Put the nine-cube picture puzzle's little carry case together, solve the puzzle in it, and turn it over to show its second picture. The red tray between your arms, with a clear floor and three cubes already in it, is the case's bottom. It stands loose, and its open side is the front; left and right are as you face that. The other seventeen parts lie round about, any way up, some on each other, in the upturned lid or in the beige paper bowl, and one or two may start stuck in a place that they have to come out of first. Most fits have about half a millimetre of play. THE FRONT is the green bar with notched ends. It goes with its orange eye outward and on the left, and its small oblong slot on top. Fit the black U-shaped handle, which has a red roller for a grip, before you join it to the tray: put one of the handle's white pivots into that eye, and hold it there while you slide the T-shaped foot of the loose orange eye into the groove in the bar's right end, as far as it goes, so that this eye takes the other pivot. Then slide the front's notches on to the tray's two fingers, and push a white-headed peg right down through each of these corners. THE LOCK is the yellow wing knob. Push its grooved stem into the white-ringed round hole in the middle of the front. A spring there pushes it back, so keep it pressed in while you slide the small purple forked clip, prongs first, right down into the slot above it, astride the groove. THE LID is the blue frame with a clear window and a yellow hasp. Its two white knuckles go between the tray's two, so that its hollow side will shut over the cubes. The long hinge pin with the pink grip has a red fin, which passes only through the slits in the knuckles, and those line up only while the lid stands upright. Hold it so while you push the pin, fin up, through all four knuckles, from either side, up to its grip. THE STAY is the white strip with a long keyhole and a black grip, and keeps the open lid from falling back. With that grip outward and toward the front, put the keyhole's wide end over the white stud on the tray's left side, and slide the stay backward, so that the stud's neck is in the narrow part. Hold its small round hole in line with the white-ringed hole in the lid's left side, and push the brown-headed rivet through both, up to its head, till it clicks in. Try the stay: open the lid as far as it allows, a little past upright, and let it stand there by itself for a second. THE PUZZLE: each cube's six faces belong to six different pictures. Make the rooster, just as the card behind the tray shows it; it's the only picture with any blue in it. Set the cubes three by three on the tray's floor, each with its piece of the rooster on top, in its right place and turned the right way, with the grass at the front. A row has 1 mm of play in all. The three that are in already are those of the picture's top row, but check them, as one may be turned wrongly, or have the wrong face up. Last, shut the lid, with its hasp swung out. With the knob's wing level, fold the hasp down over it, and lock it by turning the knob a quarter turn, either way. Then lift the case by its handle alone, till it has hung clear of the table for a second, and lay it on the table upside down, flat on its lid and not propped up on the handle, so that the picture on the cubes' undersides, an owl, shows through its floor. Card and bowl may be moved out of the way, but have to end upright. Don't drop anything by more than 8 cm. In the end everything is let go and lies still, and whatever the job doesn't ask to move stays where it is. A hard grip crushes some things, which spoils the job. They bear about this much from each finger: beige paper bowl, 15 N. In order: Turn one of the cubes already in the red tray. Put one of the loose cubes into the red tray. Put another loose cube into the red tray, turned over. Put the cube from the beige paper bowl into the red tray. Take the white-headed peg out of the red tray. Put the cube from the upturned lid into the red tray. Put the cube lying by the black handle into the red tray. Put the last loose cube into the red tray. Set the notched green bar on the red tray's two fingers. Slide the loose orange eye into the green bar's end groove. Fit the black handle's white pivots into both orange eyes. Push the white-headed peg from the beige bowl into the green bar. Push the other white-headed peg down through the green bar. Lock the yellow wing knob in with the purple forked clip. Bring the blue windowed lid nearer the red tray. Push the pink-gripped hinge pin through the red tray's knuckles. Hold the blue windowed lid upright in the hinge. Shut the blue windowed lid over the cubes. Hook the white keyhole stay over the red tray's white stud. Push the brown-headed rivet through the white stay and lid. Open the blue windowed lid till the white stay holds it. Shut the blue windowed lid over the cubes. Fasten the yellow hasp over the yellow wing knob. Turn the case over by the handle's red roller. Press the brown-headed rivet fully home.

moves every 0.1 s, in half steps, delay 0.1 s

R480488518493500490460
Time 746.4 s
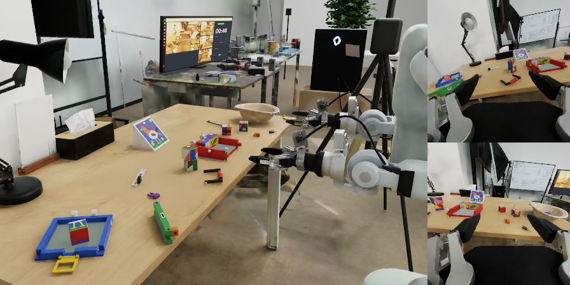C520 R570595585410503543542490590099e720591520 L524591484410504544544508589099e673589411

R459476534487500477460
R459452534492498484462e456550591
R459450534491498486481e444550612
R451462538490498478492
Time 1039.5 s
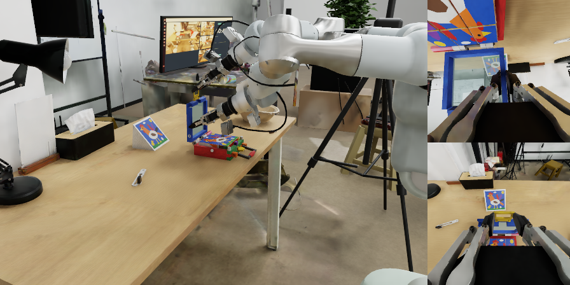C520 R483568574429563531539498592041e611520605 L481598562420549535460502408011e536518453

L498498501500500500510
L497498497
L497500497
hold
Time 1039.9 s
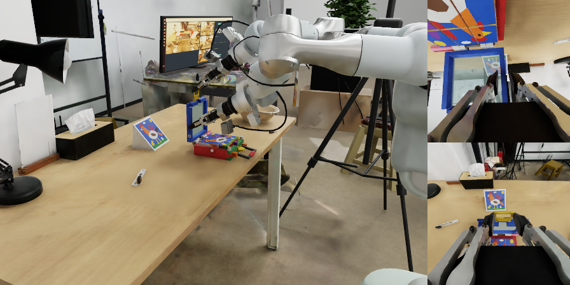C520 R483568574429563531539498592041e611520605 L481598562421550535461502408022e536518453

hold
L520486486499500498521
L539474471499498498521
L516486458499496494515
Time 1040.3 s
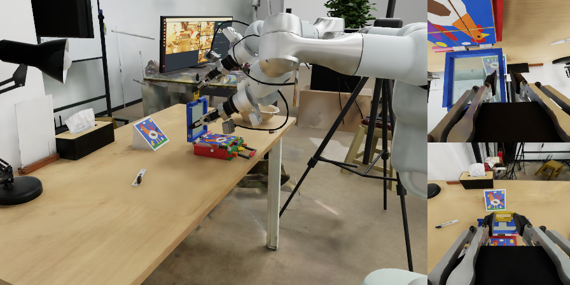C520 R483568574429563531539498592041e611520605 L484595558420550534462501408039e536517450

L485508448498494486500
L460514437497492484500
L473502464500494491500
L472506462498494492500e500510467
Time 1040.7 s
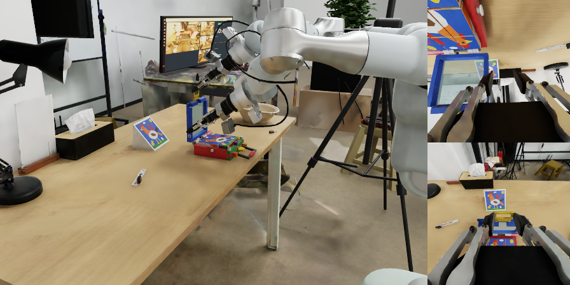C520 R483568574429563531539498592041e611520605 L479597548424558530466503406042e536516441

L469514452497494488500e499512461
L456518434498488486500
L474512462500492491500
L474510463498494492500
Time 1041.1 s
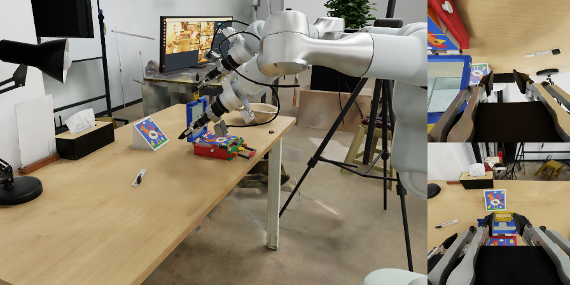C520 R483568574429563531539498592041e611520605 L473599539427564525471504404042e536517435

L471516452496494486500
L455516435498490486500
L466504460499492494500
L471508461498492492500
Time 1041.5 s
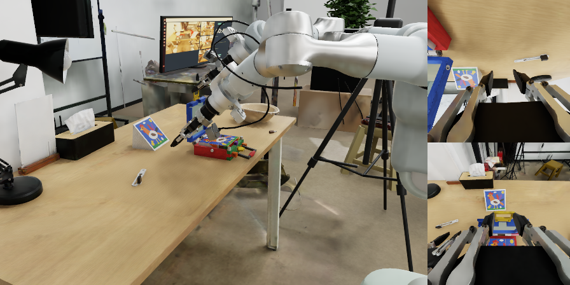C520 R483568574429563531539498592041e611520605 L467603529432570520476505403042e536517430

L469514452496492486500
L455512435496488486500
Re500488500 L468506460499492494500e502514481
R515500493e506490504 L469508461499492494500e501518484
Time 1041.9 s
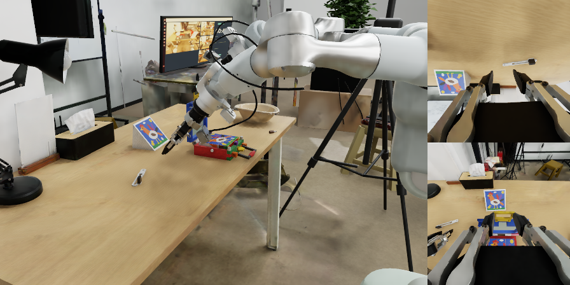C520 R483568574429563531539498592041e611520605 L461605520437576515482504402042e537517427

R529500487 L469518448496492486500
R536500481 L456516434496488486500
R523502487 L467508458498490492500
R524504489 L471512461498492492500
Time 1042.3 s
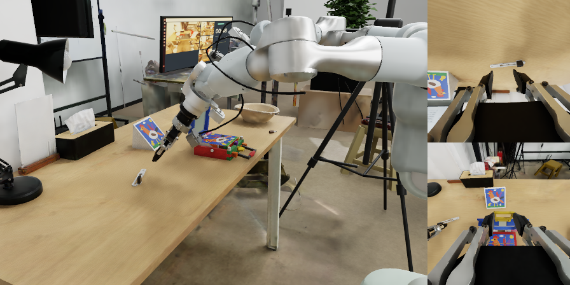C520 R488567572429563532539498592041e613519607 L455608511442581509488503401042e537519425

R531506486 L468518449497492488500
R536506483 L459518435494488487500
R524506489 L470512454497492493500
R531510486 L487506482
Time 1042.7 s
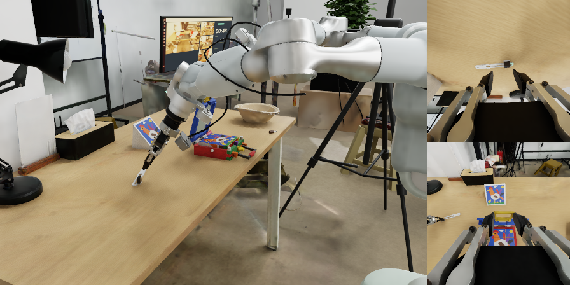C520 R494568570429563531539498592041e615519608 L448610501448585505494501400042e537520426

R545516479e516490510 L501504497
R552524474e516490510 L501504497
R550526475 L501504497
R549532477 L501504497
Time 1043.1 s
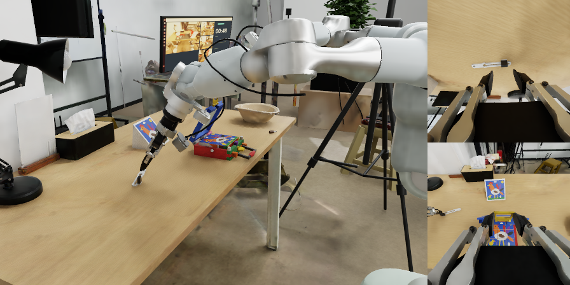C520 R503572566429563532539498592041e618519610 L448610501448585505494502400042e537520426

R549534477 L501504497
R549538477
R547540478e506494504
R543542478e503488503
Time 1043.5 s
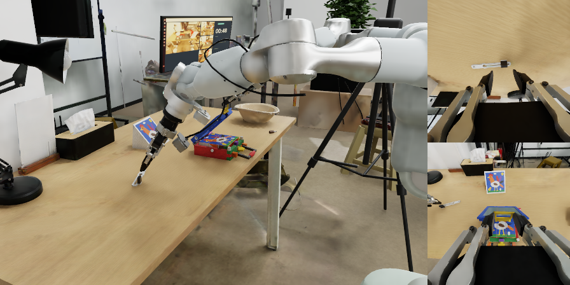C520 R512579562429563532540499592041e619521611 L449611501448586505494501400042e537520426

R544544480
R542550481
R540554482
R536558483e494504496
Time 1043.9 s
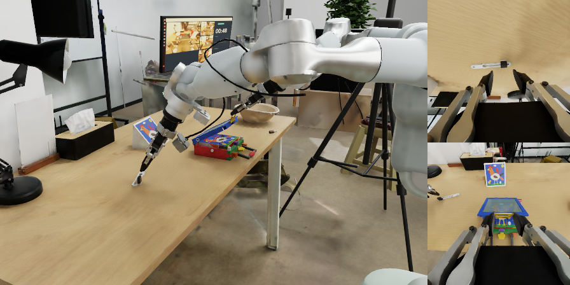C520 R519587558429562532539498592041e620522612 L449611501448586504494501400042e537520426

R535560484e491500495
R520538491
R516536492
R515536493
